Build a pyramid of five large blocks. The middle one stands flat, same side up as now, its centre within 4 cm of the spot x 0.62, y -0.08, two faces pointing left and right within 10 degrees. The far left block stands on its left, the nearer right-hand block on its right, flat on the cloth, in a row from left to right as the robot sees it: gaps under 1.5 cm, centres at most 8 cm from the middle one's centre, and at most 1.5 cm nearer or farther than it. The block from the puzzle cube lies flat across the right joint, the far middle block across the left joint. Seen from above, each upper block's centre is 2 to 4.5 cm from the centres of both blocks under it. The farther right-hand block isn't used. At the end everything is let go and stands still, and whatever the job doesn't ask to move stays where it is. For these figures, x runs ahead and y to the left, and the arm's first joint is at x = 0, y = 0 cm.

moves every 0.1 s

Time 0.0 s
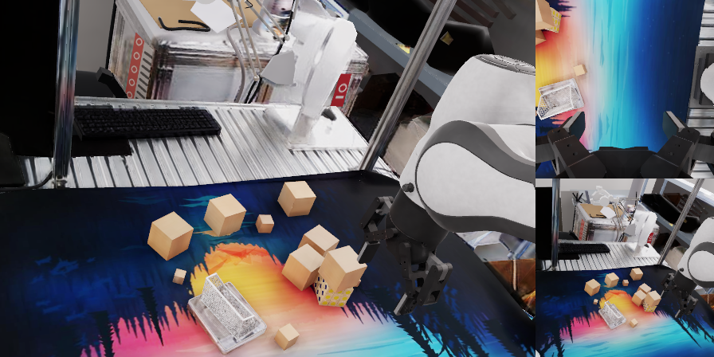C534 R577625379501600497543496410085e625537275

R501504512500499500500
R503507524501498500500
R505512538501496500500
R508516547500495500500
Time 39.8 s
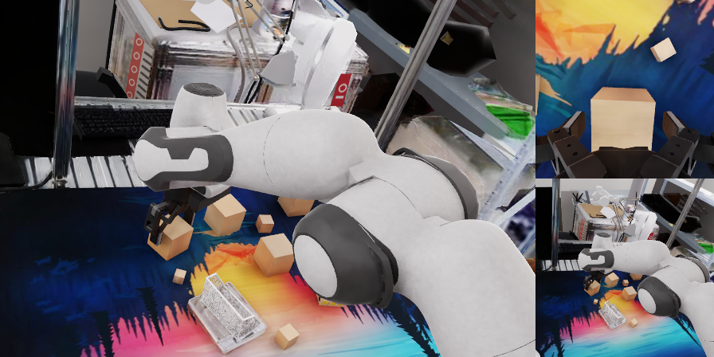C534 R505696457502600499441501419085e558585363

R500508503
R500506503
R499503503
R499501503
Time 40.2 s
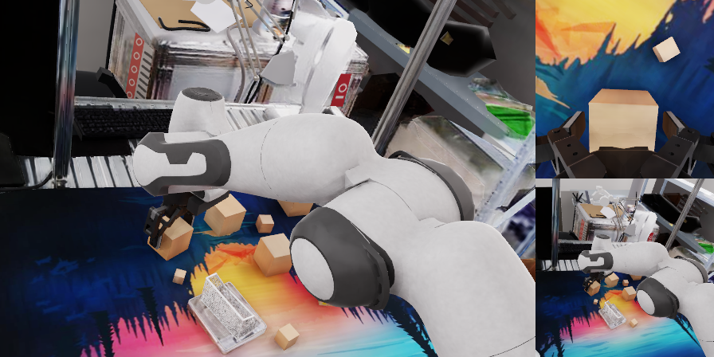C534 R505698457503600499441501419085e558586363

R499499503
R499499503
R500499502
hold
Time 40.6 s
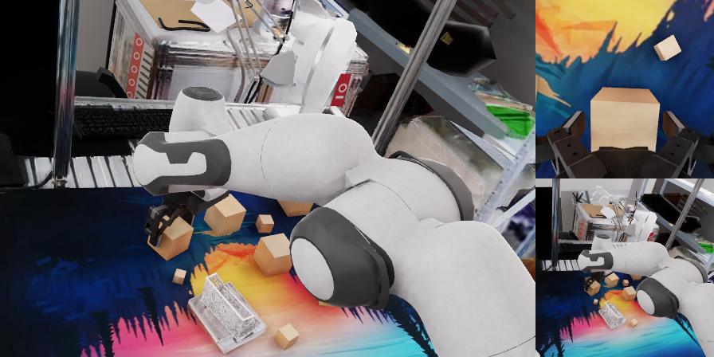C534 R505698458502600500441501419085e558586363

hold
hold
R498500498
R498500498
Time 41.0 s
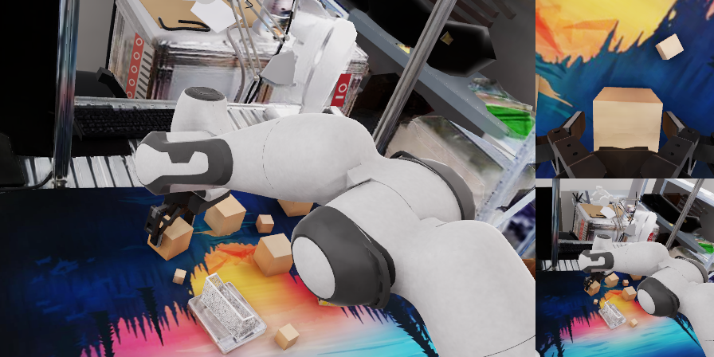C534 R505698458502600500441501419085e558586364

R499500498
hold
hold
hold
hold
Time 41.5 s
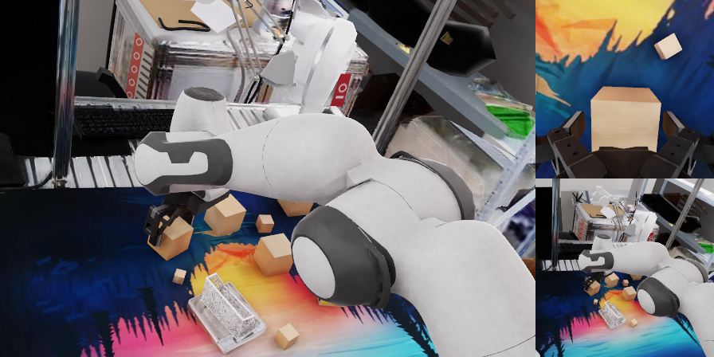C534 R505698458501600500441501419085e558586364

R500499499500500500460
R500499499500500500460
R500499499500500500460
R500499499500500500460
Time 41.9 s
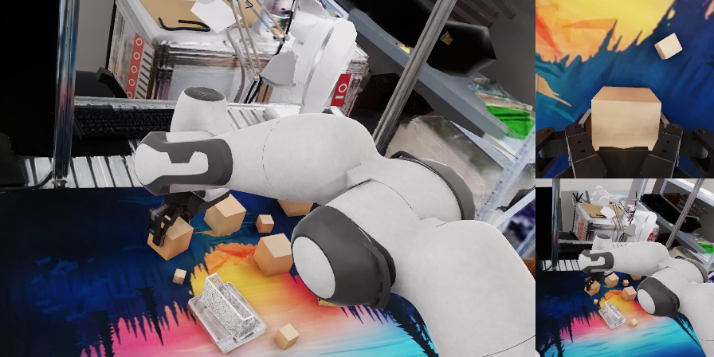C534 R505698458501600500441501419060e558586364

R500499499500500500460
R500500499500500500460
R500500499500500500460
R500500499500500500460
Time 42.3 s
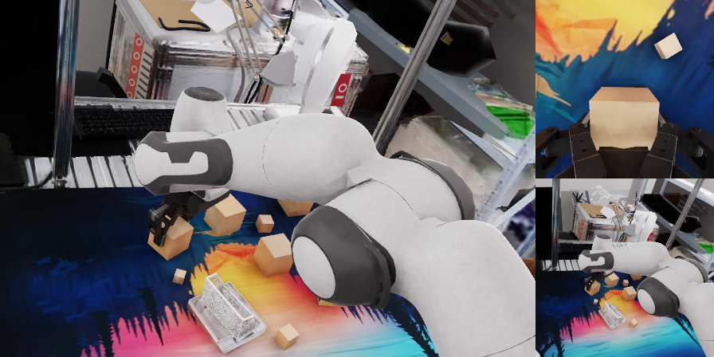C534 R505698458501600500441501419057e559586364

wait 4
R502493500
R503486501
R515482502500492500490
R526479503499485500490
R536480502499478500490
R541482501499475499490
